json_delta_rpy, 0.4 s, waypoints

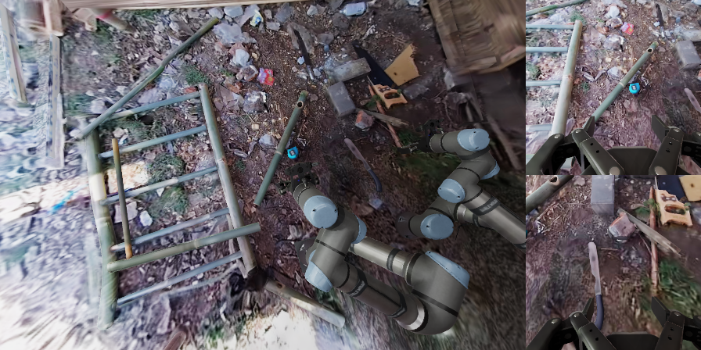R 400 -254 271, 27 4 -96, 12 -99 0, 88. L 374 343 434, 48 -2 -88, 1 -100 3, 87. Camera 255 494 1256, 19 -5 -98, -26 -96 0

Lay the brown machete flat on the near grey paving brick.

{"right": {"position": {"x": -46.3, "y": 60.4, "z": -157.4}, "rotation": {"roll": -1.6, "pitch": 12.7, "yaw": 6.6}}}
